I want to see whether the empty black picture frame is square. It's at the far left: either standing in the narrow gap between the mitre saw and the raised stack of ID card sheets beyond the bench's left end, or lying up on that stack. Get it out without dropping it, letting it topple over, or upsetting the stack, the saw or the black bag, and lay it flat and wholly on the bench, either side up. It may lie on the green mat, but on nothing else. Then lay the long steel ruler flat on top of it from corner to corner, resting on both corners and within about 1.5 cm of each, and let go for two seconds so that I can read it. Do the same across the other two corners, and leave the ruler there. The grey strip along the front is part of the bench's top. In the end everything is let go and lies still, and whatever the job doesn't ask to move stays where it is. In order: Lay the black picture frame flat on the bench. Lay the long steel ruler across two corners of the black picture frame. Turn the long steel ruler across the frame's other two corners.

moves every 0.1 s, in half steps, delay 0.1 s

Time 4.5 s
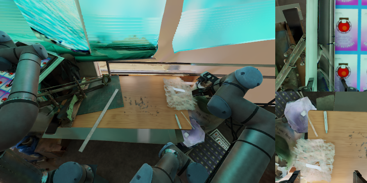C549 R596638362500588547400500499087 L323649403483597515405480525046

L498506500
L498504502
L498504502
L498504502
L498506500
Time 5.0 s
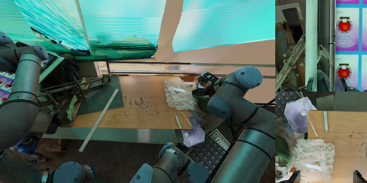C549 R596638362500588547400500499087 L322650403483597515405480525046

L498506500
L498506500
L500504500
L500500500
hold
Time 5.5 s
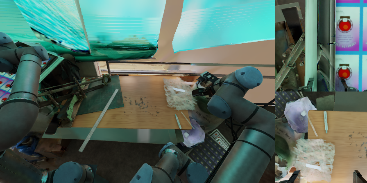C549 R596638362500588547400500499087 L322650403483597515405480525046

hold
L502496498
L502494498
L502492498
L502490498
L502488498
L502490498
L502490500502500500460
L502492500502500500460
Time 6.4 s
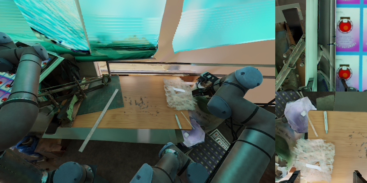C549 R596638362500588547400500499087 L322650403483598514405480526046

L502492500502500500460
L502492500
L500494498500500500466
L500494500500500500468
L500496500500500500468
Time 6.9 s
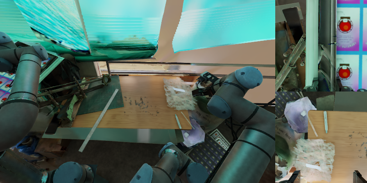C549 R596638362500588547400500499087 L323650403483598515405480525032

L500496500500500500468
hold
L500494500500500502490
L500492500502500504490
L502482498502500508490
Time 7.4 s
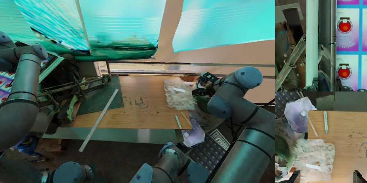C549 R596638362500588547400500499087 L323649403483597515405480525032

L502472498503500514490
L506456494503498514490
L508444492503498514490
L510430491503498512490
L513422489502500508490
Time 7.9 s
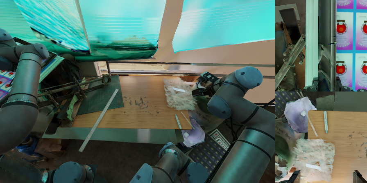C549 R596638362500588547400500499087 L323643402477596516407473524032

L513428489
L510440491
L506460494
L504476496
L502488498
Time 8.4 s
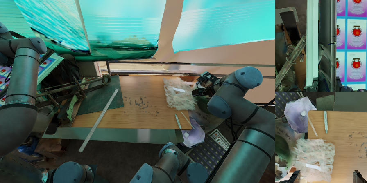C549 R596638362500588547400500499087 L325634401475595517407471524032

L502496500
L500498500
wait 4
L512504501
L522504501
L558508503498498498490
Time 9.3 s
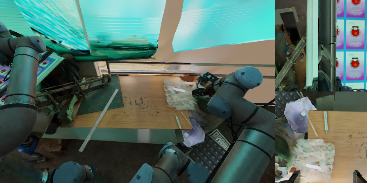C549 R596638362500588547400500499087 L325632401475595517407471525032

L588510504
L632514507496496494490
L666518506496496494490
L696522508496496492490
L716524509494494492490
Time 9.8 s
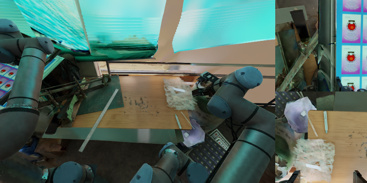C549 R596638362500588547400500499087 L343634402477596516407473523032

L724524509494494492490
L728524507494494492490
L728524507494494492490
L726524507494496492490
L730524507494496492490
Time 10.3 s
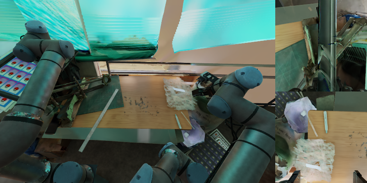C549 R596638362500588547400500499087 L377637404480597513405478521032

L732524508494496492490
L732526508494494492490
L732526508494494492490
L728534507494494492490
L728538509494496492490
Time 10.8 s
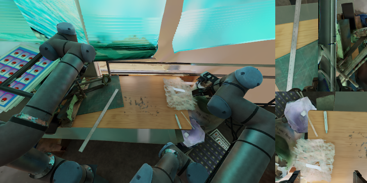C549 R596638362500588547400500499087 L408640405484598510404482520032

L728548509494496492490
L728558509494496492490
L726568509494496492490
L722574511494496494490
L720578511494496494490
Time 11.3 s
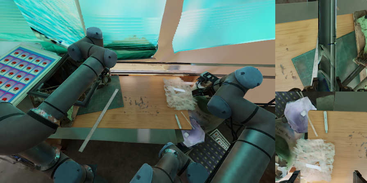C549 R596638362500588547400500499087 L442647407488599507402487518032

L718582511494496494490
L720584511496496494490
L724586509496496494490
L722584509496496494490
L722584509496496494490
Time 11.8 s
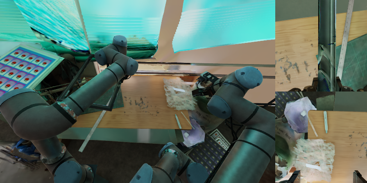C549 R596638362500588547400500499087 L478660409492600505402491516032

L722586509494496494490
L724586509494496494490
L720590509494496494490
L716592509494496494490
L698606510496496494490
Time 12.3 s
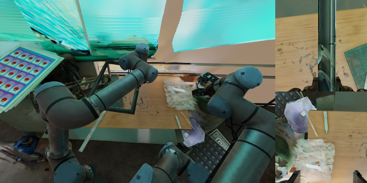C549 R596638362500588547400500499087 L511672411495600502401495514032

L680620509496496494490
L652648508498496496490
L630672506498498496490
L606694505
L588708504
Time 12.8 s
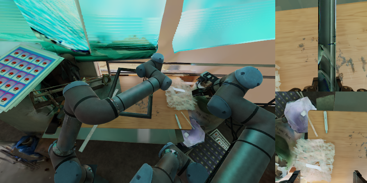C549 R596638362500588547400500499087 L535692413498600501401498513032

L574716502
L564716501498500498490
L552694501
L542674500
L530640500
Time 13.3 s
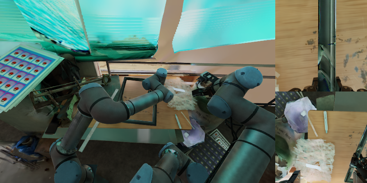C549 R596638362500588547400500499087 L545720413499600501401499513032

L518614497498500498490
L510586497
L504568496
L500550496
L500538496
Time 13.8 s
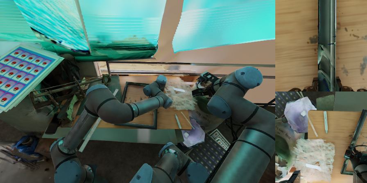C549 R596638362500588547400500499087 L548735414500600501401500513032

L498526496
L498518496
L498514498
L498510498
L498510498
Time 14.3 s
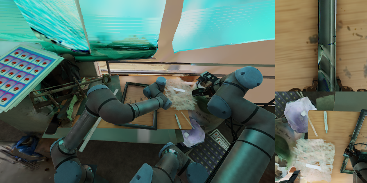C549 R596638362500588547400500499087 L548738414500600501401500513032

L498508498
L498506498
L498504498
hold
hold
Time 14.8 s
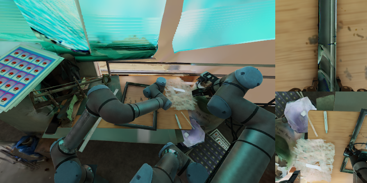C549 R596638362500588547400500499087 L548739413500600500401500513032

hold
hold
L500498500500500500518
L500498500500500500518
L500498500500500500518
L500498500500500500518
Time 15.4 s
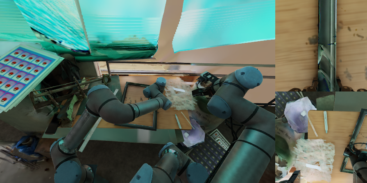C549 R596638362500588547400500499087 L548739413500600500401500513033

L500498502500500500515
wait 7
L500492500
L498482498
L496450498
L494420500
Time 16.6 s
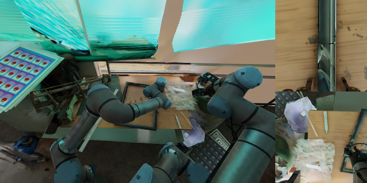C549 R596638362500588547400500499087 L548739413500600500401500513050

L478386497
L462366494
L423378486500502498500
L387396476500504498500
L345432466500506500500
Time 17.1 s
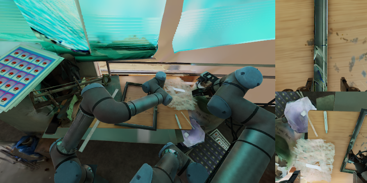C549 R596638362500588547400500499087 L542722413500600500401500513050

L318460457500508500500
L300478452500510500500
L290490449500510500500
L284496447500512500495
L282498447500512500495
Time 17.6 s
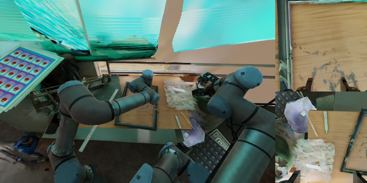C549 R596638362500588547400500499087 L517717407500600500401500517050

L284500447502510500494
L286500447502510500490
L286502447502510500500
L284502447500510500500
L282502445500510500500
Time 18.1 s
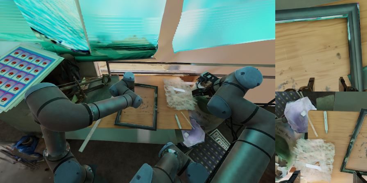C549 R596638362500588547400500499087 L482717399500600500403500523041

L282502445500510500500
L282502445500510500500
L282504445500512500500
L296518448500510498500
L312534453500510498500
